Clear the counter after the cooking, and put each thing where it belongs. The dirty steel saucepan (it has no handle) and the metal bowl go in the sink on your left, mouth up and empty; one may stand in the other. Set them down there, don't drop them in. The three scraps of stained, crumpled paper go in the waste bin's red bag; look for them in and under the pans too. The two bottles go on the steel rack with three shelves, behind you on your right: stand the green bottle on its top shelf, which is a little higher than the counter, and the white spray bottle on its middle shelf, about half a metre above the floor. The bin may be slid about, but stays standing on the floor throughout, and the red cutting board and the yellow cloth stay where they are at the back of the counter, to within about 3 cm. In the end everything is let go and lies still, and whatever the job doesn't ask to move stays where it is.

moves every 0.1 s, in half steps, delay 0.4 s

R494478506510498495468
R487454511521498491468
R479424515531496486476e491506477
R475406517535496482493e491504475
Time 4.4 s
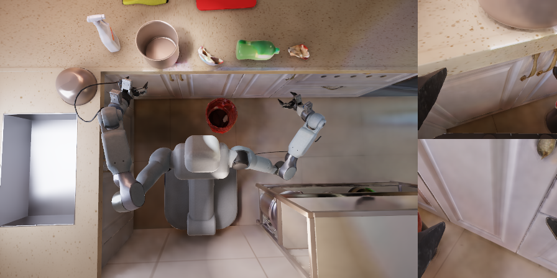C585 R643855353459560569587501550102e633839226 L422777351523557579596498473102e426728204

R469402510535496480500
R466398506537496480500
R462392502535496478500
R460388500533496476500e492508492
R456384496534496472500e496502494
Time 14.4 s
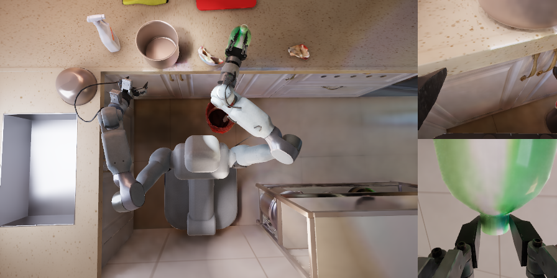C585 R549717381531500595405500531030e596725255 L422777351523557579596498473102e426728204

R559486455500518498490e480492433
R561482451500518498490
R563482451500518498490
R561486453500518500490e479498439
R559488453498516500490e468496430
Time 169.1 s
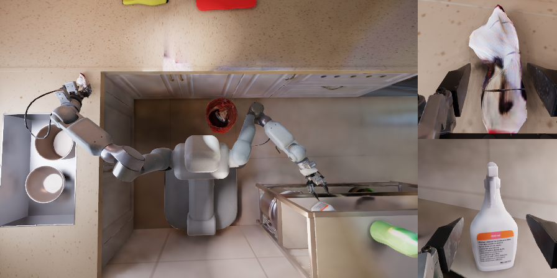C585 R682809187551504414414499449068e590834320 L347785344486571569598500521056e430717238

L500498500500500500488
L500500500500500500488
L500500500500500500488
L500500500500500500488
L500500500500500500494
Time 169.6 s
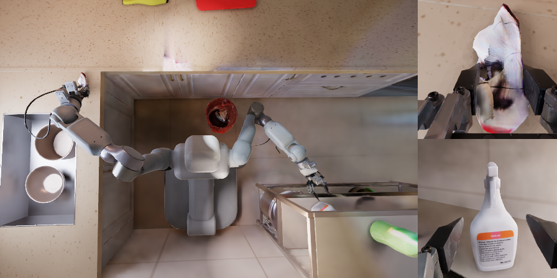C585 R682809187551504414414499449068e590834320 L347785344486571569598500520037e429717238

L500502500500500500494
L502478492500500500494
L505454484500500500504
L501422476
L500406472
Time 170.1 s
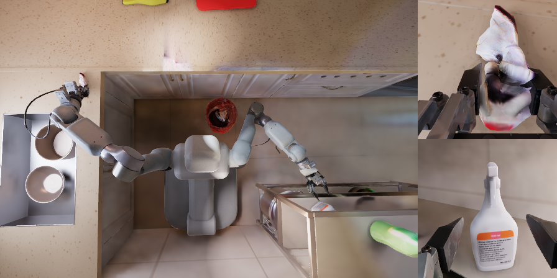C585 R682809187551504414414499449068e590834320 L347784344486571569598500520034e430717238

L497436482
L494472496
hold
hold
hold
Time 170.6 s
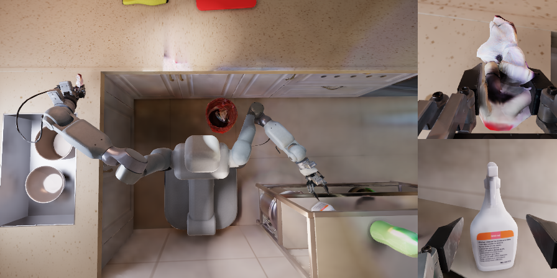C585 R682809187551504414414499449068e590834320 L349770339486571569598500520034e433717235

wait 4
L530498498500508500500
L562494496502516502500
L566490498504516502500
L566494498502516502500
L572500496500520502500
L578498496502520502500
L576506494502520502500e507510446
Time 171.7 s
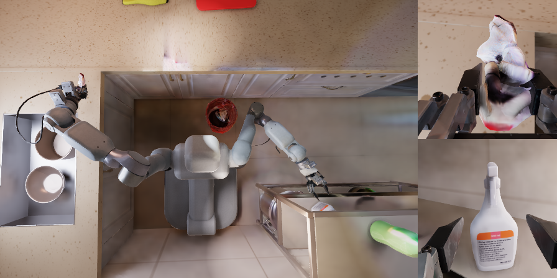C585 R682809187551504414414499449068e590834320 L355769338490571570599500514034e436717232

L578512494500520504500e499514442
L578512498502520502500
L576518498500518502500
L574526494498518502500
L574528494498518502500e487518451
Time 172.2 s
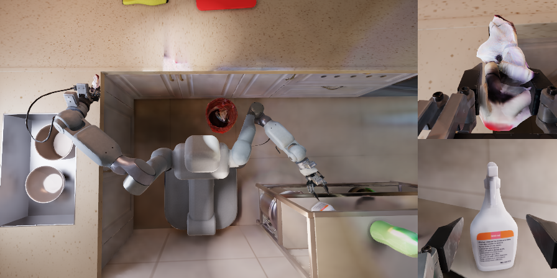C585 R682809187551504414414499449068e590834320 L374770337500571571600503496034e441718223

L572532496498516504500e477522445
L574530498500516504500
L574534496498516504500
L568538496496514504500e488516467
L566540498496512506500e478518467
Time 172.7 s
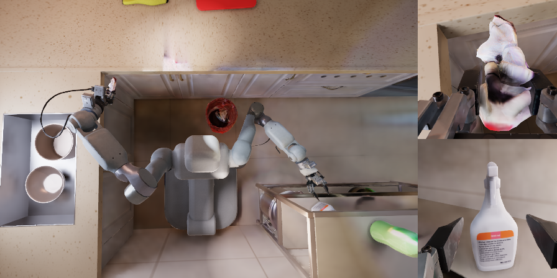C585 R682809187551504414414499449068e590834320 L391777336509572569598505482034e441721214

L570538500496514504500
L568542498496512506500
L562544500496512506500e487512481
L564546500496512506500e475514481
L566544502496512506500
